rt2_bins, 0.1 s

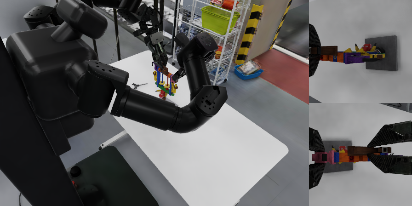R 468 -57 251, -4 50 -86, 100 8 0, 18. L 450 27 289, 4 -50 -87, 100 9 -1, 10. Camera -163 -689 924, 45 57 -69, 79 -61 1

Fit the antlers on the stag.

0 128 128 128 128 128 128 255 130 129 128 128 128 128 255
